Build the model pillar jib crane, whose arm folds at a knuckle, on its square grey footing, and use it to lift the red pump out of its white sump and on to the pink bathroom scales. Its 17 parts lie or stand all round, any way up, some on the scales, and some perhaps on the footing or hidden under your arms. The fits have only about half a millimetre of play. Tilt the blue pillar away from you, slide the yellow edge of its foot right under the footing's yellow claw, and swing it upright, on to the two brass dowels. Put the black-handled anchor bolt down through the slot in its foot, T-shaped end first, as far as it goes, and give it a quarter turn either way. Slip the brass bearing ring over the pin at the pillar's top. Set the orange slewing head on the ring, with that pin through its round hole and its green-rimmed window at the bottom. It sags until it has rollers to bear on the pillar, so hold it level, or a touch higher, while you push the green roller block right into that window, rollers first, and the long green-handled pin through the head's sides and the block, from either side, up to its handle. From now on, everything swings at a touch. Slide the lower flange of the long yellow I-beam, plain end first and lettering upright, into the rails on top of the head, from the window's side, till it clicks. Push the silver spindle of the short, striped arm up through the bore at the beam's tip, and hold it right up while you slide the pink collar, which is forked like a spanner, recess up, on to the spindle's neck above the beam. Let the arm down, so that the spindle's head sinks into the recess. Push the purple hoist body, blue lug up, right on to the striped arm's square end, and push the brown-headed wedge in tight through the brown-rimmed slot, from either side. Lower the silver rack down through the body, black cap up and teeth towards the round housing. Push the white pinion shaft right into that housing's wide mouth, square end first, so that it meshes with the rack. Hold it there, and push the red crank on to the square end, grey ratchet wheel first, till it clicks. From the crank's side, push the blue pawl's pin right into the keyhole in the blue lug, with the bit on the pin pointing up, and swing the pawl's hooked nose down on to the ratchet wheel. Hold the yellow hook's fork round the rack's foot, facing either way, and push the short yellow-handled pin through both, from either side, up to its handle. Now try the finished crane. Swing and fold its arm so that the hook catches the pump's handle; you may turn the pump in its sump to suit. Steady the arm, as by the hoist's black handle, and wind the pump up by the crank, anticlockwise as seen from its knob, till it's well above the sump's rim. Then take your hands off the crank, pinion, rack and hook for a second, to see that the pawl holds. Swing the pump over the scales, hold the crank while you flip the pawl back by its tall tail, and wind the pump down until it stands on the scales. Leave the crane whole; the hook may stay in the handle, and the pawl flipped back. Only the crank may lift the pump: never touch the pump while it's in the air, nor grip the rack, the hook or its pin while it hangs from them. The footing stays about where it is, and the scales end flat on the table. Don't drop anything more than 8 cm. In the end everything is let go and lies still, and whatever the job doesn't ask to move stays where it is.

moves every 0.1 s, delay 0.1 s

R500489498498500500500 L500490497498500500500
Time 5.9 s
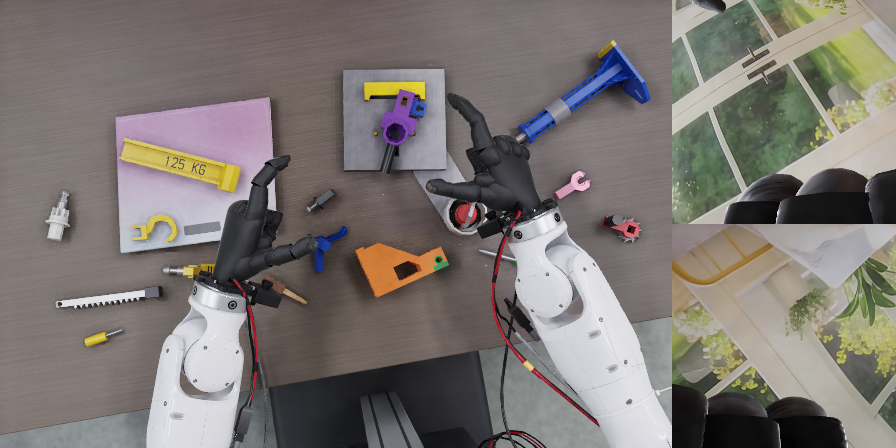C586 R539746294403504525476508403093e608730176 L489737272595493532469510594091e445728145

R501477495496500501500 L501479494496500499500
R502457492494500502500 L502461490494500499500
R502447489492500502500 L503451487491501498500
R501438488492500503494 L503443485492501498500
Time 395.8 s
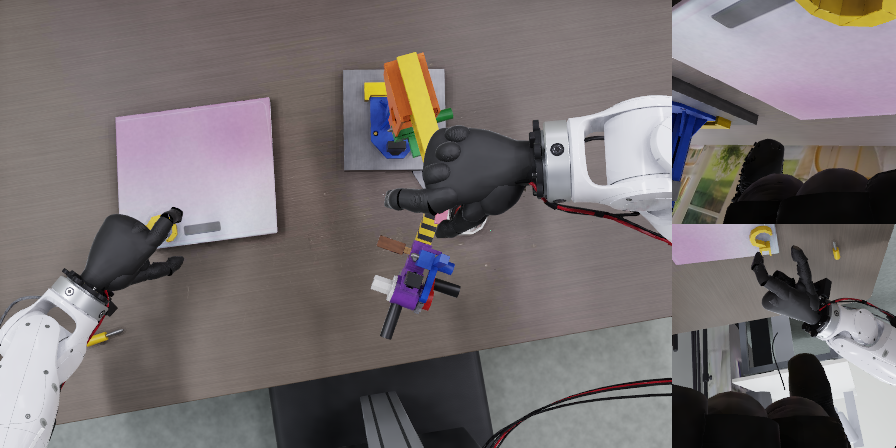C586 R524696267458568439586508450046e632662223 L436768263569572507500489599048e407689167

R485499490512491503500e495510505 L471511510494495506500
R484500490514490503500 L474511508494495505500
R484498488514488505500 L485505505497497503500
R486499489514488504500 L495501502
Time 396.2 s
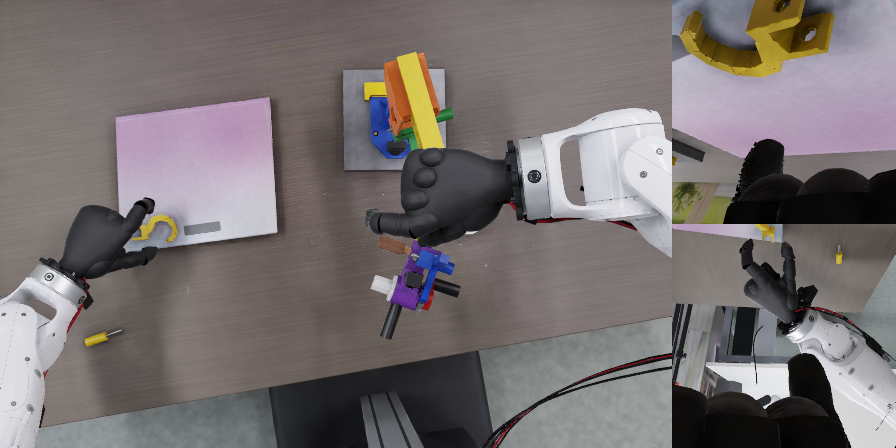C586 R518696264463577448591520465046e630665225 L425772267563577506494498600048e408689169

R488500490514489504500 L500501500
R488499490515489504500
R491500490514489504500
R492499489514488504500
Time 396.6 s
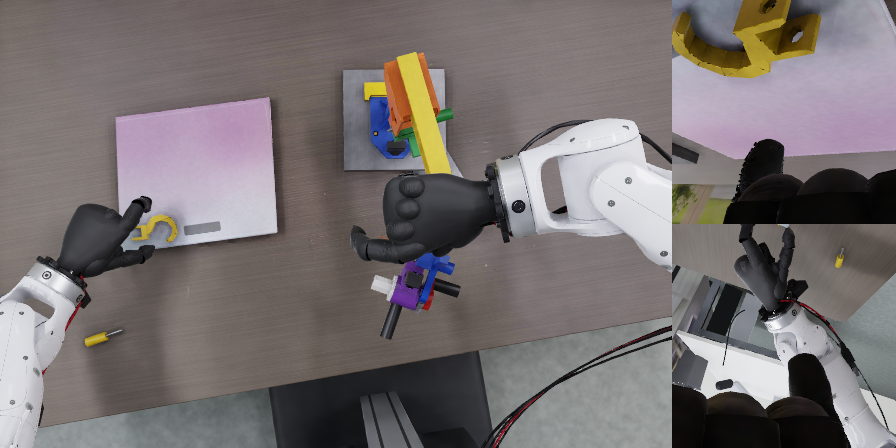C586 R514696261467586462594530485046e628668226 L424772267563578506493498600048e408689170

R494500490514489504500
R495499490514489504500
R497500491514489504500
R498500491514489504500e501496499
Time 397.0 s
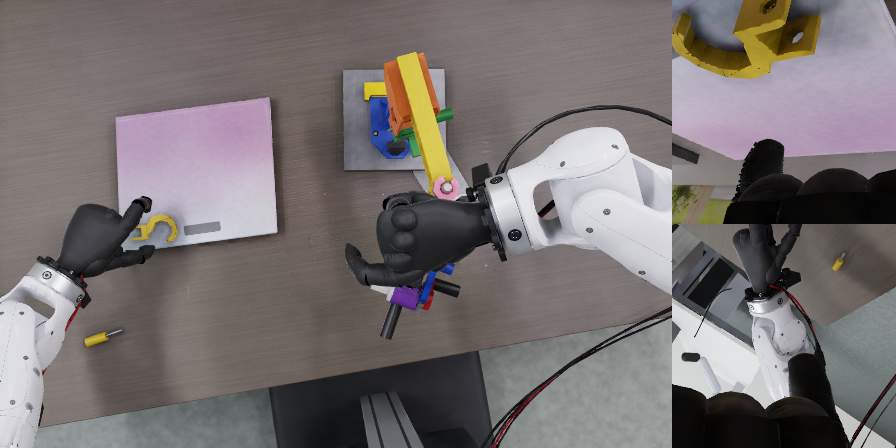C586 R512697257467592477593535508046e628670226 L424772267563578506493498600048e408689170

R501500491514489504500e503493499
R504501493515489503500
R505501493515489503500
R505500493515489503500
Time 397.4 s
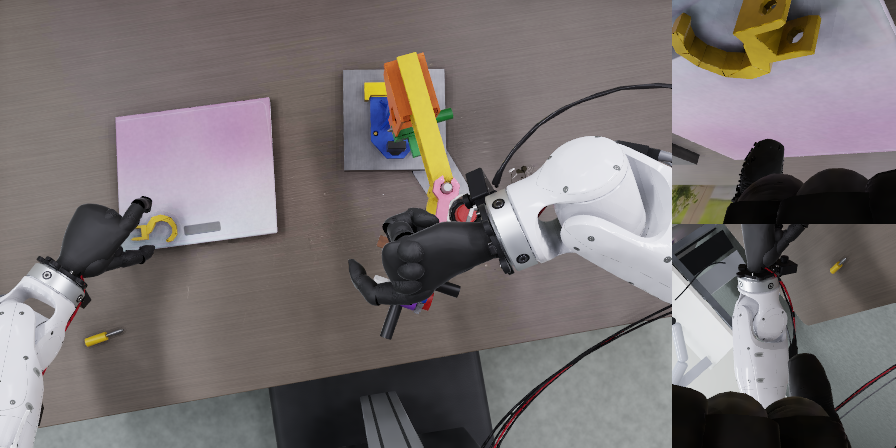C586 R512697255465594493588535531046e629669225 L424772267563578506494498600048e408689170

R507500493514489503500
R508500494514489503500
R510500494515489504500
R511500494515489504500
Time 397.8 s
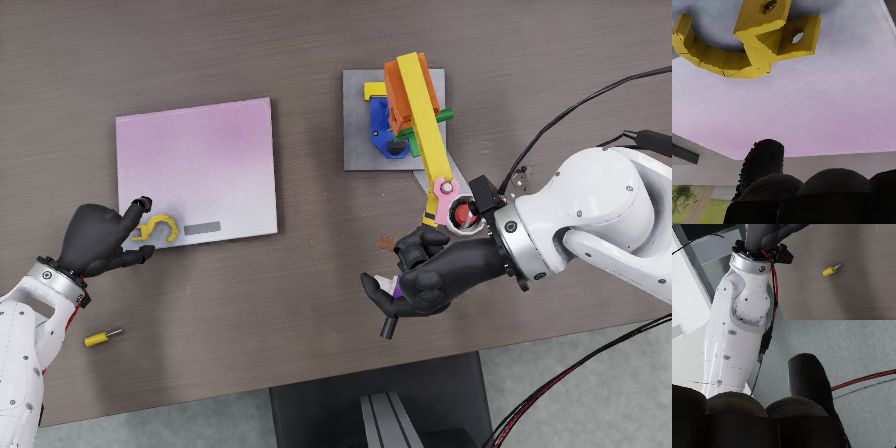C586 R516697252460591510579528555046e631669223 L424772267563578506494498600048e408689170

R514501494514490503500
R515501495514490503500
R517501495514490502500
R516501496512491502500
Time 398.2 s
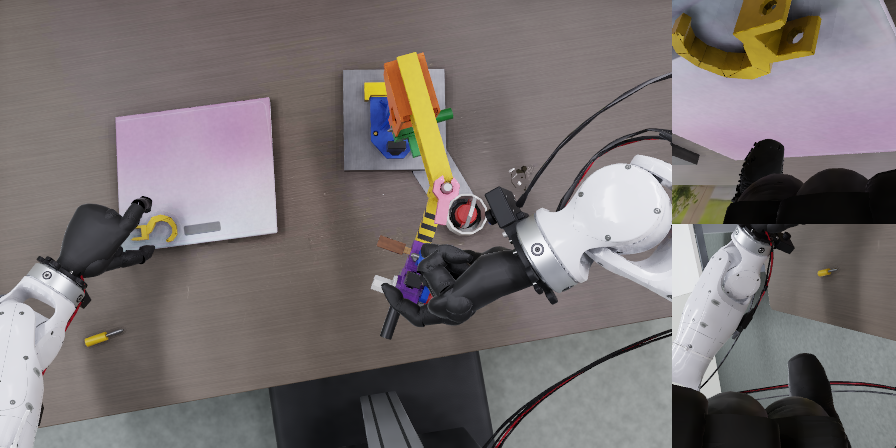C586 R521697251454586522569519569046e635668220 L424773267563578506494498600048e408689170

R512501497509493502500
R510501498506496501500
R509501498504497501500
R509501499503497501500
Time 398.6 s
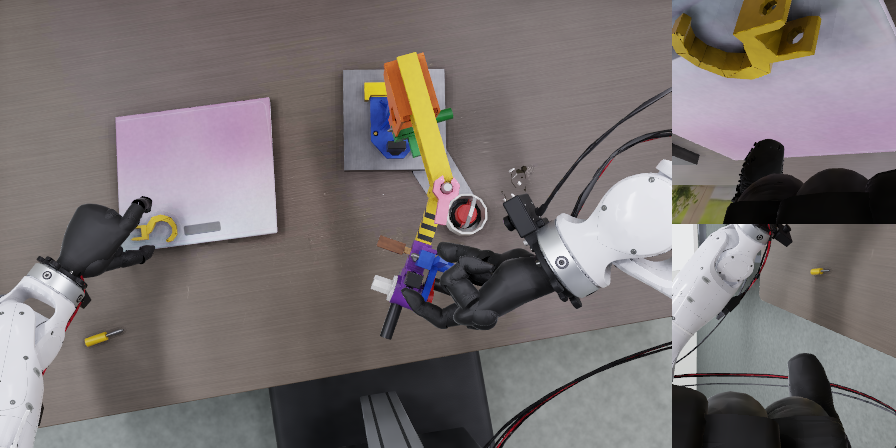C586 R526698250450582529563511577046e638667216 L424773267563578506494498600048e408689170

R508501499503497500500
R508501499503497500500
R508501499503497500500
R506501499
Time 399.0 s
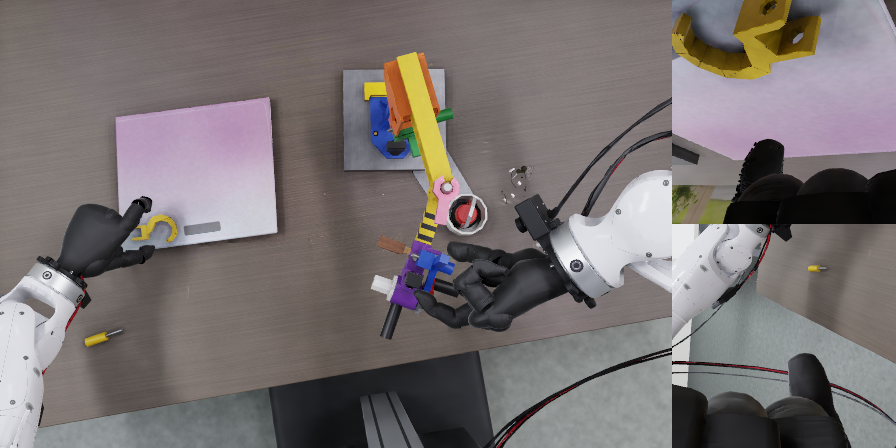C586 R529698249448579531559507581046e639667214 L424773267563578506494498600048e408689170

R502500499
R501500499
hold
hold
L495508499499499498488
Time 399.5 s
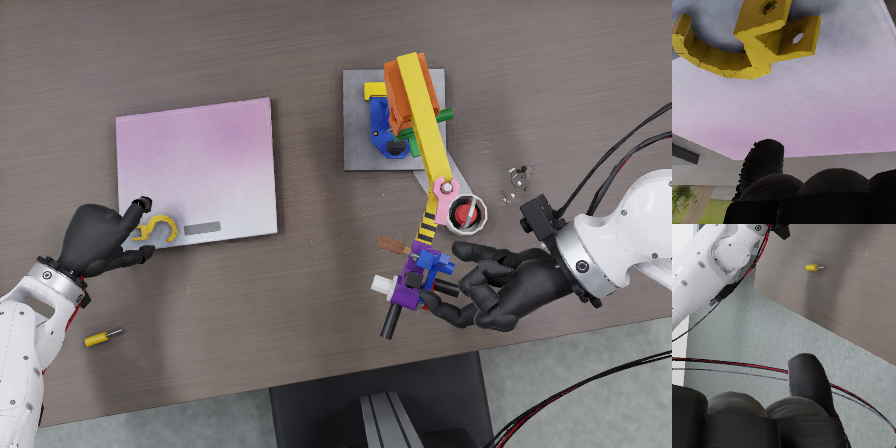C586 R530698249448579531559507581046e640667214 L424773267563578506494498600048e408690170

L489516498499499497488
L490520498499499498495
L495521498
L500516499
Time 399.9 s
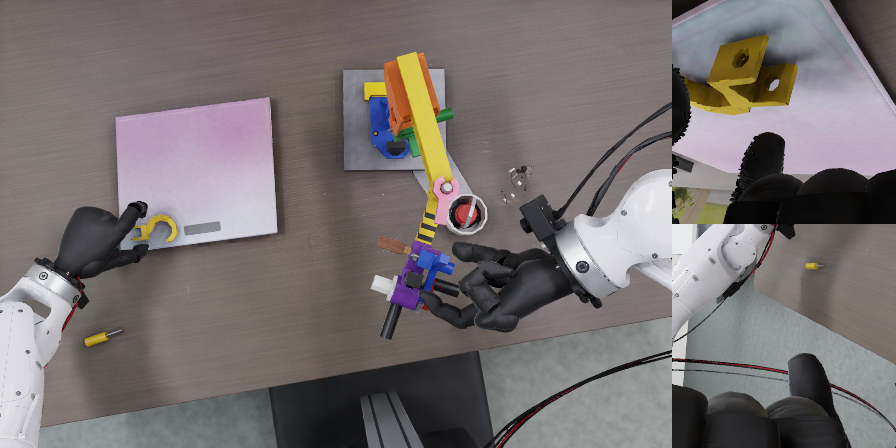C586 R530698249448580531558507581046e640667214 L422778266565576505493499600038e411694173

L502512499
L501505501500499500491
L500502500500499500491
L499500500500500500494
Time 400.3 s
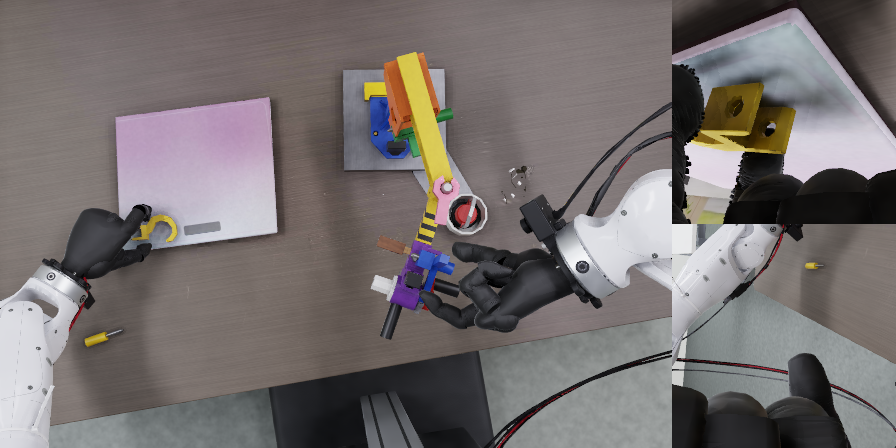C586 R530698249448580531558507581046e640667214 L422783266565576505492500600030e413697175

L500499500
hold
hold
hold
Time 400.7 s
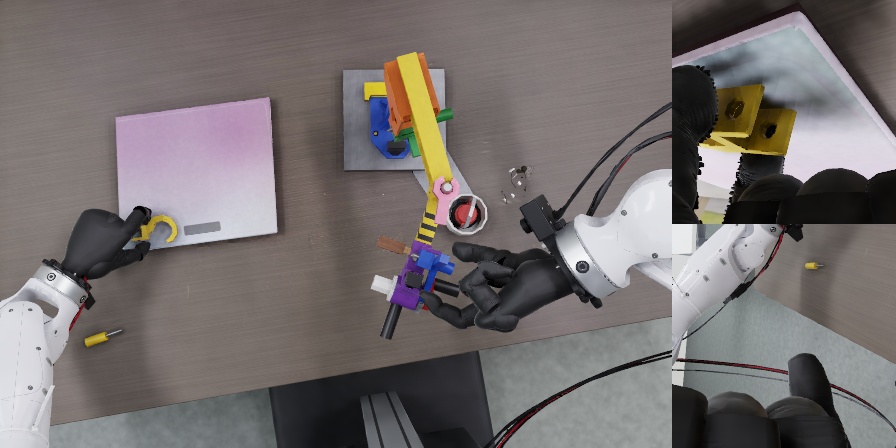C586 R530698249448580531558507581046e640667214 L422783266565576505493500600025e413697175

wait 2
L500499500500500500476
L500499500500500500476
L500500500500500500482
L500500500500500500482
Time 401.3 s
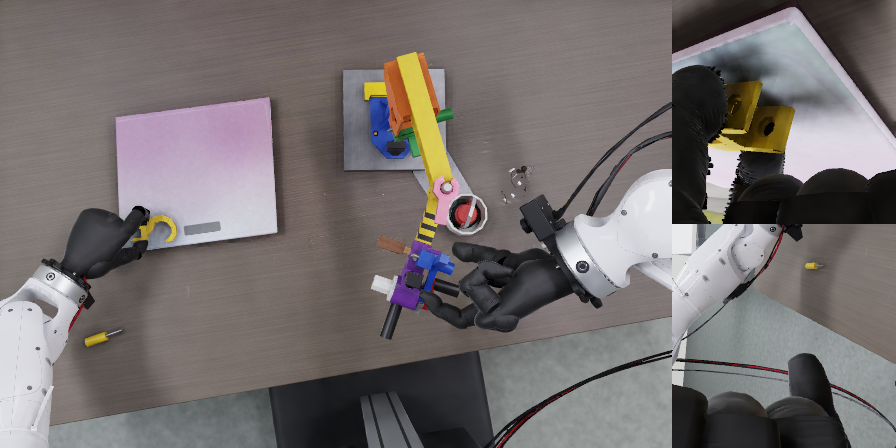C586 R530698249448580531558507581046e640667214 L422782266565576505493500600020e412696174

L500500500500500500482
L500497500
L500494500
L501487501
L501483501
L501478501
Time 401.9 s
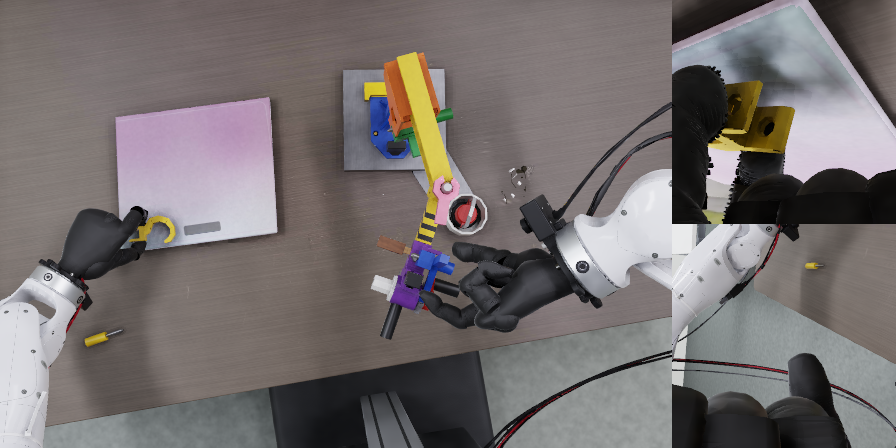C586 R530698249448580531558507581046e640667214 L422780266565576505492500600020e411694173

L501475501
L502483502
L502493502
L502499500
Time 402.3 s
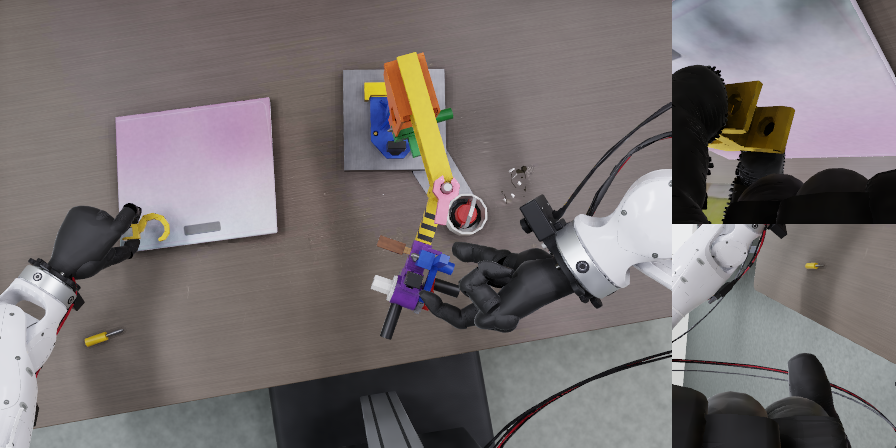C586 R530698249448580531558507581046e640667214 L422772266565576505492500600020e408690170

hold
hold
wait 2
L509493499504504502490
L518486498508509504490
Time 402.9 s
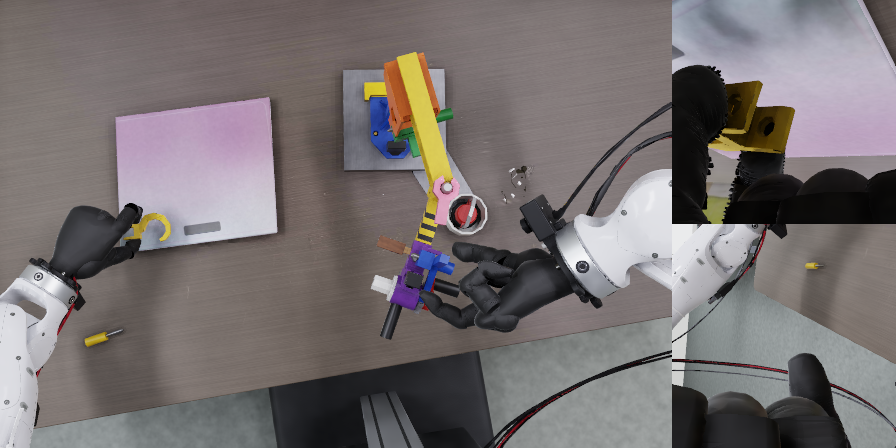C586 R530698249448580531558507581046e640667214 L423772266564577505493498600020e408689169

L525481497511513504490
L527478498512514505490
L528477498512514506490
L529476498513514505490
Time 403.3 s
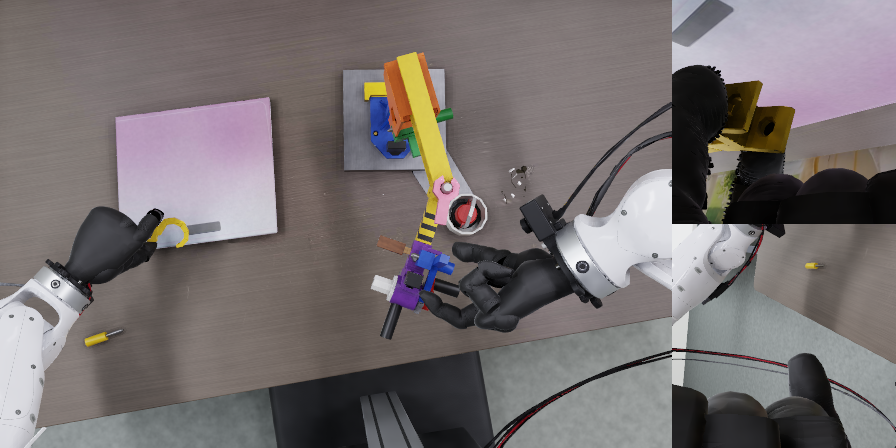C586 R530698249448580531558507581046e640667214 L432765265559580506512484598020e406687167

L528476498513514505490
L527477498512514506490
L528476499513514506490
L528475499513514505490
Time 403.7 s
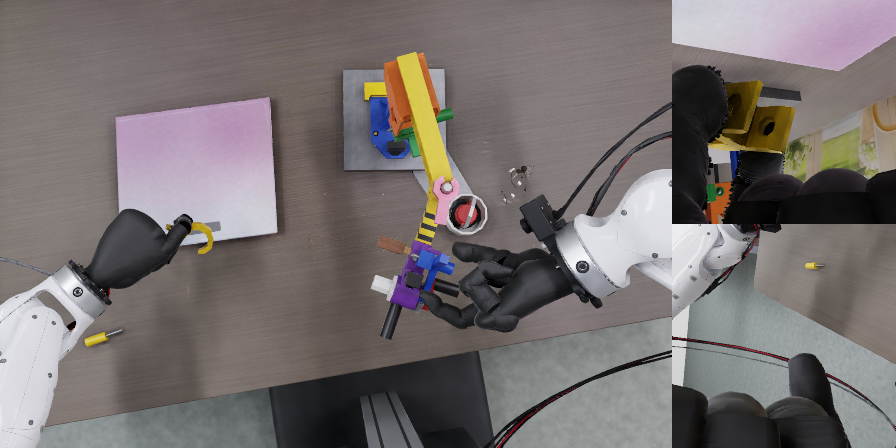C586 R530698249448580531558507581046e640667214 L443756263553584509534469589020e405684166

L528476498512514505490
L528476498513514505490
L528475498513514505490
L528476498513514506490
